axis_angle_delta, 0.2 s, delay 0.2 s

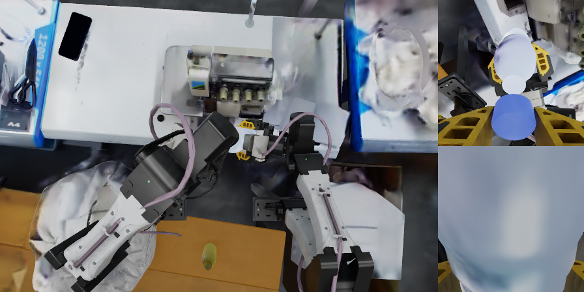R 231 -63 445, 22 89 -39, 96 -12 27, 67. L 192 -3 604, 21 -32 -92, 88 -36 32, 29. Camera 161 -9 1166, 7 1 -100, 0 -100 -1

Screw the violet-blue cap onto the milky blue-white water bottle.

right position: 0.0 0.0 0.0; rotation: 0.84 0.03 0.55 0.1; gripper: 2.6
left position: 0.4 -0.4 -1.3; rotation: -0.86 -0.40 -0.32 1.6; gripper: 0.0
